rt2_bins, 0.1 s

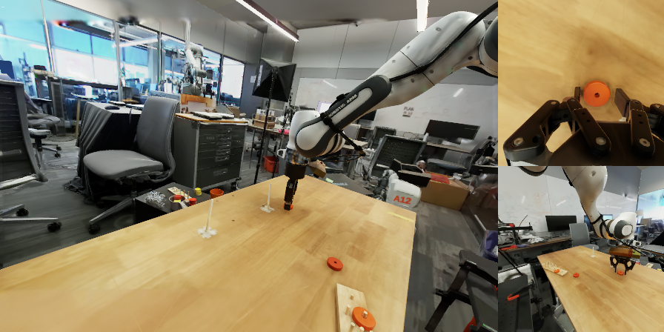R 696 -21 14, -2 0 -100, -41 91 1, 49. Camera 363 607 359, 63 -71 -30, -71 -69 13

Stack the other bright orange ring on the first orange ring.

0 128 128 127 128 128 128 107
